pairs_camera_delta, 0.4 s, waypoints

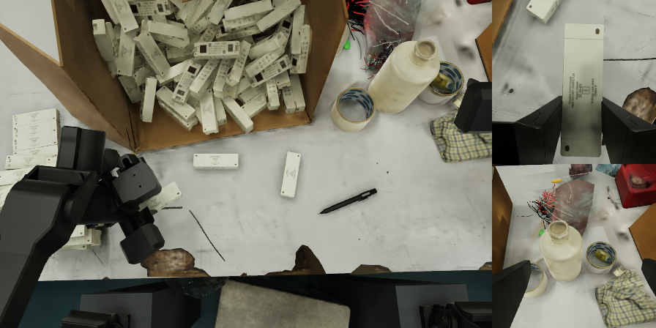R 364 -111 521, -2 -59 81, 100 -1 1, 86. L -177 73 661, 32 11 94, 52 81 -27, 23. Camera 769, 0 -27 -96

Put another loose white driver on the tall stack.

R: position x=+0 y=+0 z=+0 rotation rx=+0.1 ry=+0.0 rz=+0.0 | L: position x=-14 y=-9 z=-22 rotation rx=+0.3 ry=-2.1 rz=-5.5 grip=-13
